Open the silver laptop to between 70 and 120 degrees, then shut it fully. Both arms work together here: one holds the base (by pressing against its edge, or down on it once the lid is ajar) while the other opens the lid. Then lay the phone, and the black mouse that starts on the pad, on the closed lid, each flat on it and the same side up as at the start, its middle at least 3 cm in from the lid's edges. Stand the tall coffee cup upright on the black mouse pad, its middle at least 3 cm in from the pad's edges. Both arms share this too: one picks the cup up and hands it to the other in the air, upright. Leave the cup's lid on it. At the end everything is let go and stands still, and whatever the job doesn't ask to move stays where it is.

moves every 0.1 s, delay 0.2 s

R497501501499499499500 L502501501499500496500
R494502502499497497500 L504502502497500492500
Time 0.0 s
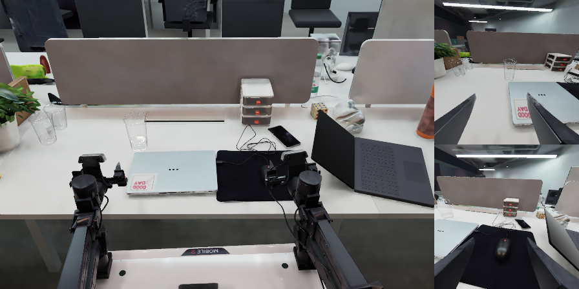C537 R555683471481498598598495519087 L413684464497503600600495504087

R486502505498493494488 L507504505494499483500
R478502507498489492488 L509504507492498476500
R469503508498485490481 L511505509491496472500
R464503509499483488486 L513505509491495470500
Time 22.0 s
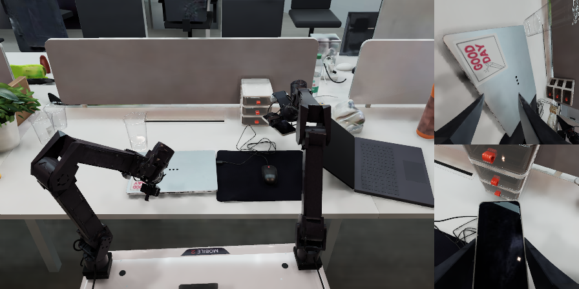C537 R562701554474578557591501541076 L448709479493570571532434568060

R463486462501509499490 L478484526516524519509
R462490463501510499490 L479485528517524519514
R461492465501511500490 L479486529517525519510
R459496469501511500490 L480488531517525520507
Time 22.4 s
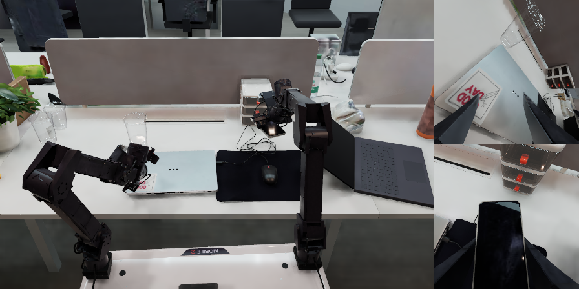C537 R547694538478579558594501535076 L436706487498555583563436544076

R457499472502511499490 L481488532518525520500
R454503476502511499490 L481490534518525520500
R453505480502511499490 L481491536519525520500
R452507484502511499490 L482491538520525520500
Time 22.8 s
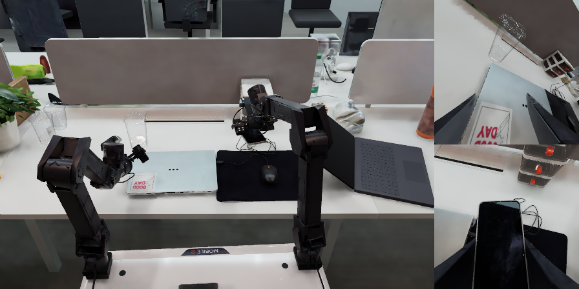C537 R528693524483579559597501526076 L425705498511542590584448514085

R451511486502511499490 L483492539520525520500
R451513486501511498490 L483494538519525520500
R451513486501511498490 L483496535518524519500
R452512487501511498490 L487498528515521517500
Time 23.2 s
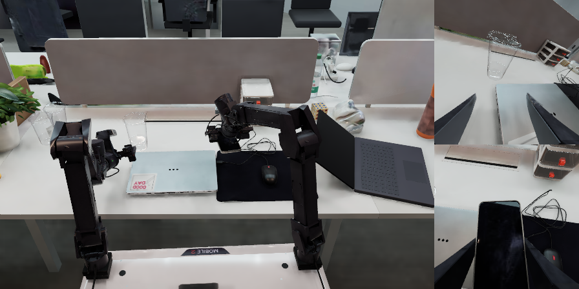C537 R506696516487578561598501519076 L415705513528529592593470481085

R452513486502511498490 L491498522513518514500
R455514487502510497490 L496498514509513510500
R457516488502510497490 L498500508506509506500
R464521493502509496490 L501499503504506503500
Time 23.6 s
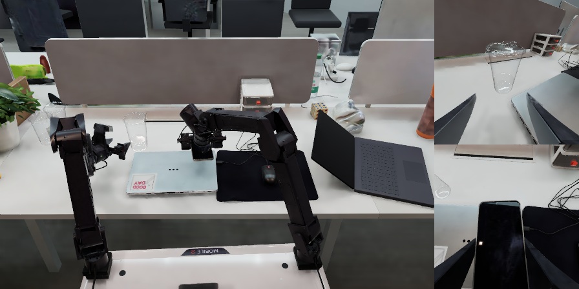C537 R486700510491579561599502511076 L408705524542521588591491459085

R470526496502507496490 L502498500502504501500
R478528499503505496490 L503497500502503501500
R482527501503504496490 L503497500502503500500
R491522503504504496490 L503497500502502500500
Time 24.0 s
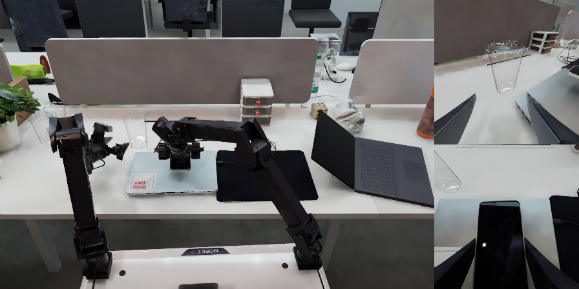C537 R467708506495579561600502506076 L407706526546520586588497453085

R498518504504504496490 L503497499
R504515505505503497490 L502498499
R505513506505503498490
R505507505504503497490
